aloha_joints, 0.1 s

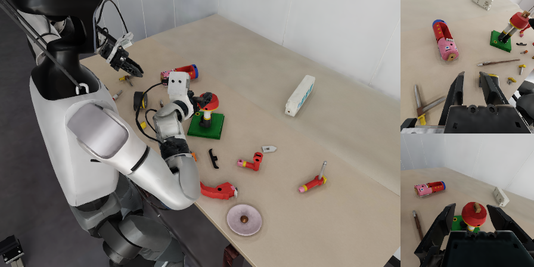R joints -37 -32 47 -35 41 37 -44, 313 24 129, 86 47 -20, 51 -83 23, 62. L joints -32 113 -71 -4 -94 -10 -40, 247 281 87, 62 -49 -62, -49 -85 19, 28. Camera -66 -547 624, 40 61 -69, 83 -56 0
[-0.550, 1.971, -1.232, -0.064, -1.637, -0.171, -0.701, 0.35, -0.642, -0.566, 0.822, -0.608, 0.723, 0.639, -0.760, 0.76]

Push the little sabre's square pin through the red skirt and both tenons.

[-0.477, 2.024, -1.355, -0.071, -1.673, -0.328, -0.622, 0.34, -0.681, -0.688, 0.813, -0.621, 0.690, 0.595, -0.614, 0.38]
